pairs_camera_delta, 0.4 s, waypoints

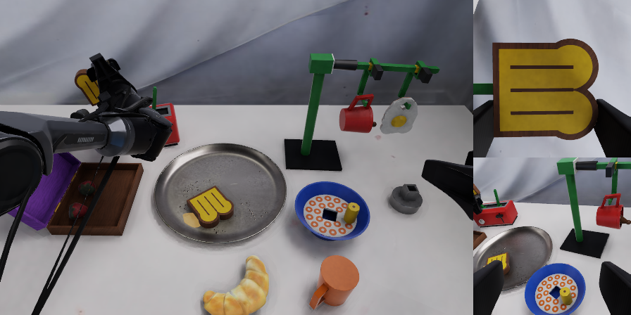R 249 10 356, -47 -31 82, 88 -12 46, 75. L -257 -149 639, -54 -51 67, -21 -68 -70, 73. Camera 497, -1 -73 -68

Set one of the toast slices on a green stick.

R: position x=+0 y=+0 z=+0 rotation rx=-0.1 ry=+0.0 rz=+0.1 grip=+1 | L: position x=+2 y=+6 z=+6 rotation rx=+0.9 ry=-0.3 rz=-0.2 grip=-41
